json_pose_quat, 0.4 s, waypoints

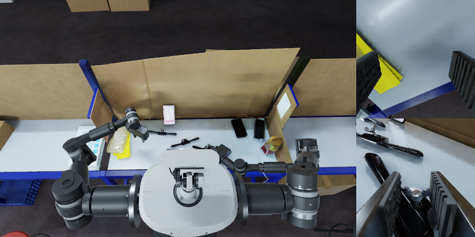R 436 -164 38, 75 55 -37, 63 -76 14, 24. L 457 273 139, 0 0 -100, -50 -86 0, 60. Camera -171 21 1281, 56 1 -83, -1 -100 -2
{"right": {"position": [0.436, -0.164, 0.038], "rotation": [0.135, -0.765, -0.317, -0.545], "gripper": 0.024}, "left": {"position": [0.457, 0.273, 0.139], "rotation": [0.002, -0.966, 0.260, -0.001], "gripper": 0.060}}

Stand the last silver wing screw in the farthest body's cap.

{"right": {"position": [0.436, -0.164, 0.037], "rotation": [0.135, -0.760, -0.317, -0.551], "gripper": 0.039}, "left": {"rotation": [0.000, -0.966, 0.260, -0.002]}}
